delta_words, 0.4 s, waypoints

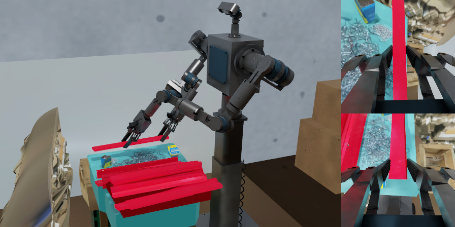R -52 828 1879, -57 80 -20, -35 -1 94, 41. L -241 826 1804, -56 80 22, -32 -45 83, 33. Camera 908, 0 34 94, 100 0 0

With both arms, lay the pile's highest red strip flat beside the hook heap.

R left 7 down 17 away 14 cw 1 close 10 L left 9 down 16 away 17 cw 1 close 10
